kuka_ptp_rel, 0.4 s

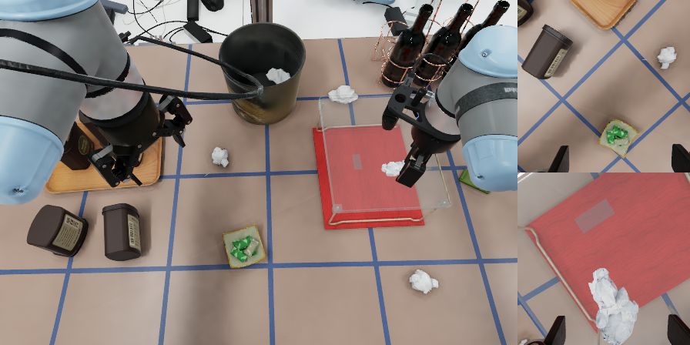R joints 84 -89 113 -115 -90 -65, 483 -289 178, 0 0 -100, 85 -52 0, 87. L joints -100 -83 -97 -88 91 -56, 424 173 336, 0 0 -100, 72 -70 0, 87. Camera 183 1 804, 42 3 -91, -1 -100 -4

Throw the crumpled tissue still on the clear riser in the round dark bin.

R: PTP_REL {A1 0.00, A2 1.03, A3 1.24, A4 -2.27, A5 0.00, A6 -0.07}
R: GRIP(87.1)
L: GRIP(87.6)
